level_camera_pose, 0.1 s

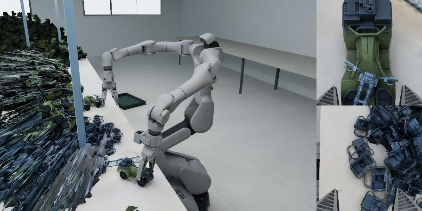R -335 669 1845, 9 90 -43, -98 -1 -22, 84. L -63 781 1180, -19 97 13, 55 -1 84, 96. Base. Camera 839, 0 34 94, 100 0 0
R416667711509590457402499478084 L484695545481597513555499584096 B500500500

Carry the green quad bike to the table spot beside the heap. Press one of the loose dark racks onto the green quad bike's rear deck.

R416667711509590457402499478086 L486689544482598513555499583098
